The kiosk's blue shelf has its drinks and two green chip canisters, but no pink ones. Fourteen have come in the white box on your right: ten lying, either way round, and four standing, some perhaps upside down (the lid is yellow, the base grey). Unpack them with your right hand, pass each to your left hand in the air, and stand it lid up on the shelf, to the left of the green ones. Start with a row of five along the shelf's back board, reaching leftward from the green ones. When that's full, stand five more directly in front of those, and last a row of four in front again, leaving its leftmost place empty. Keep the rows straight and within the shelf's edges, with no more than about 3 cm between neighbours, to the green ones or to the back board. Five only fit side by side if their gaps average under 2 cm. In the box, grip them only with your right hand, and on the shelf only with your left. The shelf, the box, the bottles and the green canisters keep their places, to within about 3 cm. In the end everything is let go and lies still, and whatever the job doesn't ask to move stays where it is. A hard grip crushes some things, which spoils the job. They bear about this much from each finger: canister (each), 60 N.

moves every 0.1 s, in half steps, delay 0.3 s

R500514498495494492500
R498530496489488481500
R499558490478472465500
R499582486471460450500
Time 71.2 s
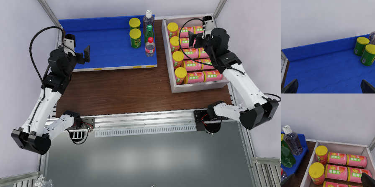C571 R570677395480533592597497522093 L425680376519528594598503480093

R502602472464444442500
R497606458460432437500
R494600439457418445500
R491592425457410451500
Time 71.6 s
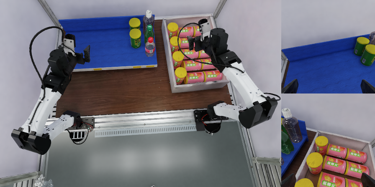C571 R570686394476546586593486533093 L425680376519528594598503480093

R488578411460402467500
R483570397461394477500
R473554384464390498500
R466540378467388514500
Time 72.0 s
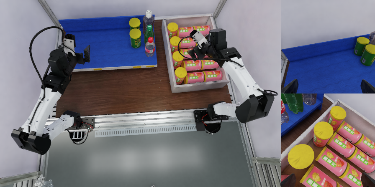C571 R571703387467571562571475566093 L425680376519528594598503480093

R455524385474398532500
R447514396479406545500
R445510424487432541500
R447514448492452536500
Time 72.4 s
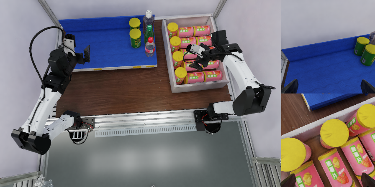C571 R571714375453582532537486592093 L425680376519528594598503480093

R462506465496472526500
R474502474495484518500
R481494483497490514500
R483494487497492512500
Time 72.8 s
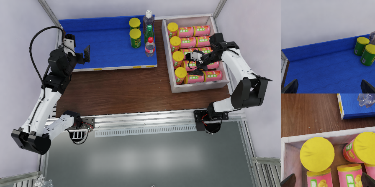C571 R566719365435576505504497600093 L425680376519528594598503480093

R485494485495494510500
R487496485493494510500
R489496485493496508500
R493498490494498506500
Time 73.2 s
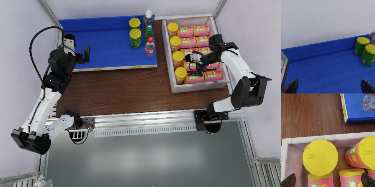C571 R565719363432573502499497600093 L425680376519528594598503480093

R495500492
R498500494
R500502494
R502502496
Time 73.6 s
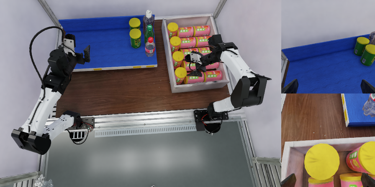C571 R563719363429571500497497600093 L425680376519528594598503480093

hold
hold
hold
R490520495500494498500 L512502503498508502500
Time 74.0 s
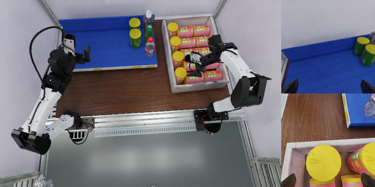C571 R563719362428570499497498600093 L425680376519528594598503480093

R479540489500490498500 L526504504496514504500
R465564486500486498500 L552510507493530508500
R456576493504486500500 L576510507491544509500
R459570509510492501500 L596502504493560512500
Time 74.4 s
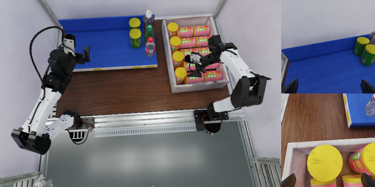C571 R563719362429570498497499600093 L425680376519528594598503480093

R463560518512498501500 L612490499495570510500
R474534522512502501492 L623484490497576508500
R486516525510504501492 L628486480500580506500
R495506522508504501488 L628488472500582502500
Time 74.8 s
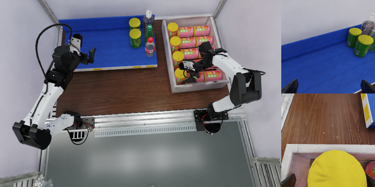C571 R557731356430570489487503599093 L432687379531537587593505464093

R499502520508504499493 L626488466500582500500
R499502516506504498489 L623484462500584496500
R499500514506504498493 L621482456502584494500
R501502512504502498483 L620480450503584490500
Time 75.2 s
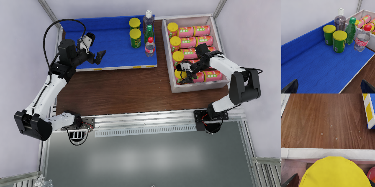C571 R554734357429570490487502599082 L447689378556543571577505436093

R501502508504502498487 L618480444503584486500
R502502504502500498491 L616480439503584482500
R502502504502500498493 L614478437503584480500
R502486504502500498493 L608480441503576478500
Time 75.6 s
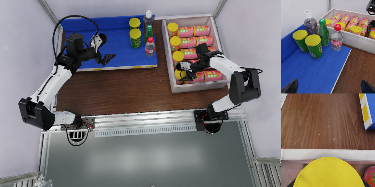C571 R554734358429570492488500599069 L462691376577543546551502414093

R502470504502500498493 L604480445503568478500
R502438504 L583480455505550482500
R500408506 L566474468507536484500
R502366506 L543466479511522487500
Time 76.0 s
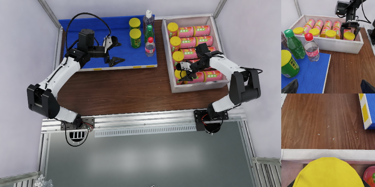C571 R554734358429570492489500599069 L478693370591539517519497402093

R508340501504500500490 L527462486511516489500
R488336507502502498490 L519464487509512489500
R467340516 L515466489509512491500
R422370523496504500490 L515468489507512490500
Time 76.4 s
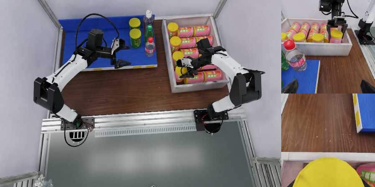C571 R554724361430571494489498599069 L486695367593536504506495400093

R384398529492508501490 L515470487507512492500
R358424523490512505490 L513472489507510492500
R348428522491516509490 L509484491504508494500
R342418522497520516490 L504494494
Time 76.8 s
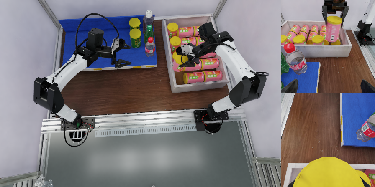C571 R547701366430571497488492599069 L486693367594534503504497400093

R339410518501520522490
R347410508498520526490
R360414501498518528490 L498504502
R394424501498516524490 L498504502
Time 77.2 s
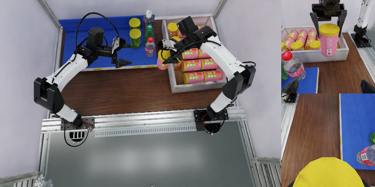C571 R523694366429571494490498599069 L488690366595531499500499400093

R420430505501514522490 L500504502
R451442511503512518490 L500504502
R473450514505508516490 L498504502
R483456515507506514490 L498504502
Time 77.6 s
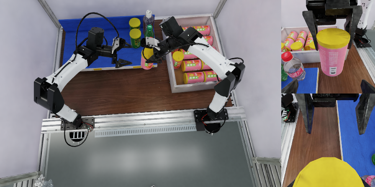C571 R505688364425566496495501600069 L488690365595531499499499400093

R487456513509502513490
R489458511509502513490
R489460511511500513490
R491464509509500511490
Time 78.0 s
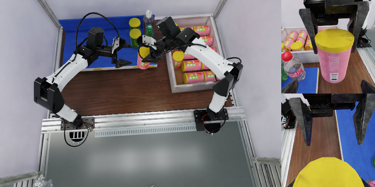C571 R500686364423564497499503600069 L488690366595531499499499400093

R494470506507500509490
R496480504506500504490
R500492502
hold
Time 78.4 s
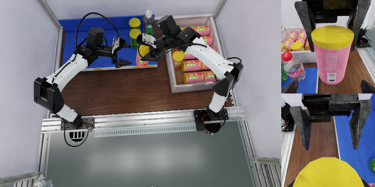C571 R499683365421561500500501600069 L488690366595531499499499400093

hold
hold
hold
hold
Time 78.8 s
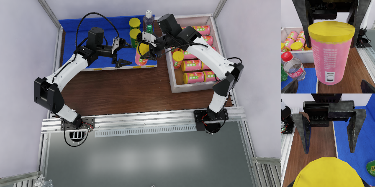C571 R499681365420559501500499600069 L488690366595531499500499400093

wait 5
L520508499
L540514497
L566522496
L584526495500498502500
L580522499
L572514507
L545494511502494496493
L527480514504494494493
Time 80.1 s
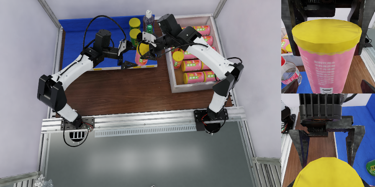C571 R499681365420560501500499600069 L496695364594533498498499400093

L515468511505496492488
L513466509505498492493
L512468507504498494489
L512468505504498494493
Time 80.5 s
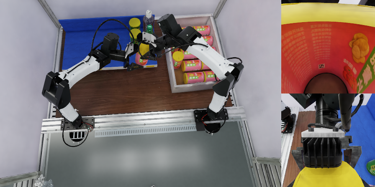C571 R499681365420560501500499600069 L502700364594535498499498400086

L510472503504498494482
L508484501502500496486
R500500498500500500522 L504494498500500498491
R500498498498500502522 L504494498500500498493
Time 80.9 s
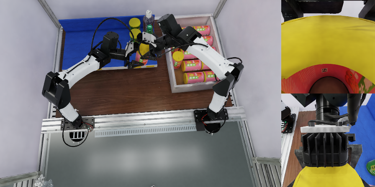C571 R499681365420560501500499600069 L503698365594534500500499400074

R500500498498500502519 L504494498500500498493
L502494500502502500493
R514490499 L478490505502500500490
R530480500 L453484507
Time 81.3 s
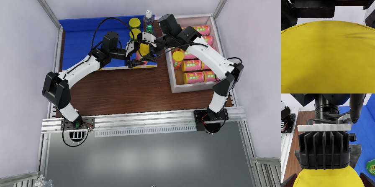C571 R499681365420560501500498600089 L504696365595533500501499400068

R565476510500500498500 L425486543502480502490
R599476522500500494500 L403482576504466504490
R626500542501502490500 L392476613506446502490
R635522549501502488500 L395484635506432502490
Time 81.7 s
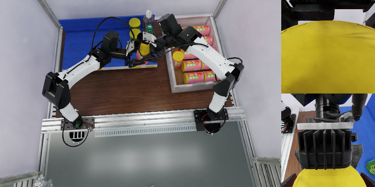C571 R500680365420560501500499600090 L503695366595532501502499400068

R631546545501500486500 L400490648504422500490
R630568538499498484500 L402488656506418496490
R626580530495496486500 L397494666507414490490
R625582526495496488500 L391502673509412485490
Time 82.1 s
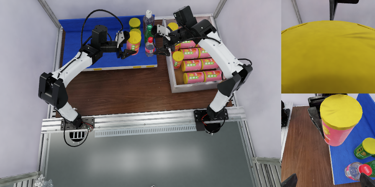C571 R518679374422562507505496600090 L490693382591533525525502403068

R623584518495496490500 L396526676509414481490
R622584510496496494500 L401542674511418479490
R614590501496496496500 L426574656513434479490
R608596499 L447600641513448481490
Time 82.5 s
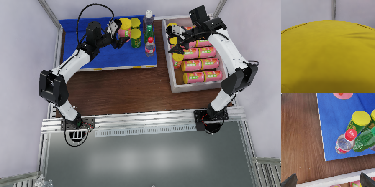C571 R535689382427568509509496600090 L479692401579530554556503417068

R580598499498496502500 L471602614515464485490
R554598502500496504500 L484592593517476489490
R518578503502494504500 L490550567519484491490
R497558508504494506500 L491514552521488491490
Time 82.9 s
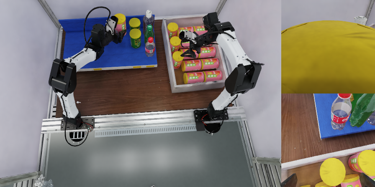C571 R557706385431572509512500599090 L471712426558527577580498441068

R491532511504496506500 L488480533518492493490
R491524507500496506500 L486466523516492495490
R492518499496498506500 L483468517514494497490
R494518496492498505500 L483474513510494497490
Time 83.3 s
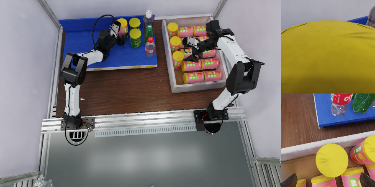C571 R561716385431572509511498599090 L471728435553525581584497446068

R494520494490498503500 L481480513508494499490
R497518492490498503500 L481484511506496498490
R497518492490498503500 L485486509506496498490
R499512492492498503500 L488490507
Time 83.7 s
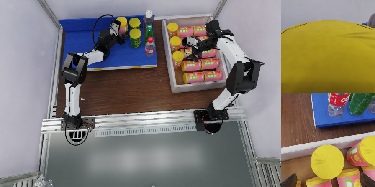C571 R561717387431571511511495599090 L472726436553521582584498446068

R499506492 L490492505
R499502492 L492496503
R500500494
R502502496
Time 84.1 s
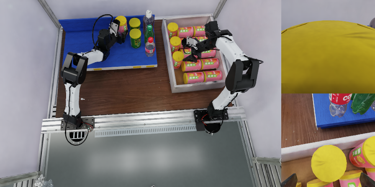C571 R561719387430570509510498599090 L471724437553518583585498447068

R502500498
hold
hold
hold
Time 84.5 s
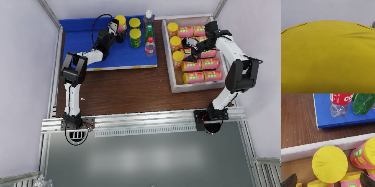C571 R560719386429570508509499600090 L470724437552518584585498448068

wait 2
R492518503 L504518504
R482538505 L505534510498500502490
R468564506 L507548514
R457578511 L509558517
R451574517 L505556512
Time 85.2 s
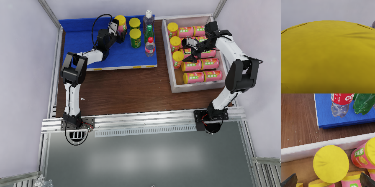C571 R560719386429570507509499600090 L470724437552518584585498448068

R454562523508504499500 L505544508
R470536524510506499496 L504524504
R485518521508506497500 L504512504
R493506518508506497490 L504504504
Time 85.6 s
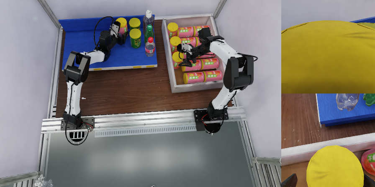C571 R555731384429570504508503600090 L470732439551520583585498448068

R497502516506504496493 L504504502
R497504512506504496489 L504506502
R497504510504502496493 L504508502
R497504508504502496483 L502510502
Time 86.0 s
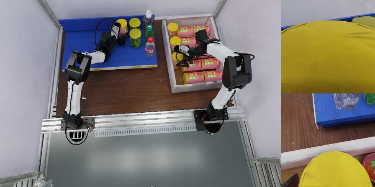C571 R553734386428569505509502600084 L470734440552519583585498448068

R498504504502502496487 L504510502
R498502502500502498491 L502510500498500502514
R498502500500500498492 L502506500498500502511
R498486500502498498492 L502500498500500502509
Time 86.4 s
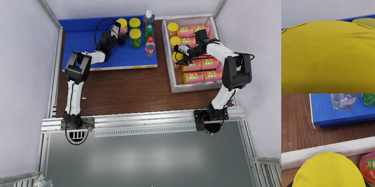C571 R553734387429570508510499599070 L471734440552519584585498448068

R498472500502498498492
R498442500 L489496481
R498414500 L478488465
R500376496 L459466429
